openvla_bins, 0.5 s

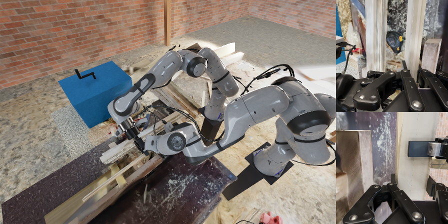R -121 233 832, 56 82 -5, 32 -28 -91, 54. L -78 202 853, -33 28 90, 56 82 -5, 15. Camera 967, 0 -65 -76

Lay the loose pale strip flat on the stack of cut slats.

128 128 128 128 128 128 41 128 128 128 128 128 128 139
